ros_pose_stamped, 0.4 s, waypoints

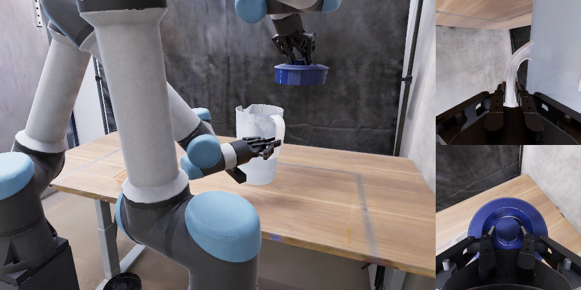R 567 -292 428, 48 -28 -83, -50 -87 0, 41. L 512 -239 181, 73 -67 10, 67 74 8, 17. Camera -367 -376 486, 88 33 -34, 35 -94 0
right_pose: {position: {x: 0.5674, y: -0.2924, z: 0.4279}, orientation: {x: 0.924, y: -0.247, z: 0.282, w: 0.077}}
right_gripper: {position: 0.0415}
left_pose: {position: {x: 0.5116, y: -0.2387, z: 0.1806}, orientation: {x: 0.267, y: 0.614, z: -0.243, w: 0.702}}
left_gripper: {position: 0.0166}

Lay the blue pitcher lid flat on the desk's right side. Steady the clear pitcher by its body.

right_gripper: {position: 0.0016}
left_pose: {position: {x: 0.5009, y: -0.2225, z: 0.1841}, orientation: {x: 0.319, y: 0.589, z: -0.304, w: 0.677}}
left_gripper: {position: 0.0000}
